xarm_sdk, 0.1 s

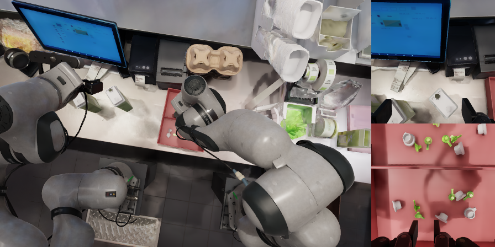R 387 16 63, 2 0 -100, 3 100 0, 24. L 348 366 395, 46 2 -89, 0 -100 -3, 89. Camera 183 15 1104, 11 2 -99, 16 -99 0
right.set_servo_cartesian([387.4, 15.9, 63.2, 179.9, 1.0, 178.2])
right.set_gripper_position(229)
left.set_servo_cartesian([348.0, 366.1, 395.1, -178.3, -27.5, -1.1])
left.set_gripper_position(847)

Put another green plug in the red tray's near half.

right.set_servo_cartesian([373.4, 4.9, 69.2, 180.0, -0.3, 177.7])
right.set_gripper_position(230)
